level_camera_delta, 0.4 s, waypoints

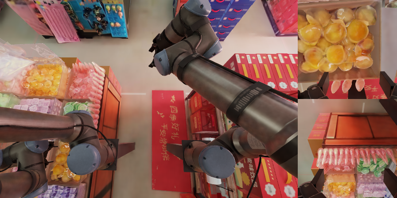R -3 541 395, -50 87 0, -1 0 -100, 87. L -582 803 -75, 1 100 -2, 8 2 100, 77. Camera 1017, -2 95 32, 100 2 0

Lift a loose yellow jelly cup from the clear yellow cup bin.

R500500500500500500501 L496648457495521497499
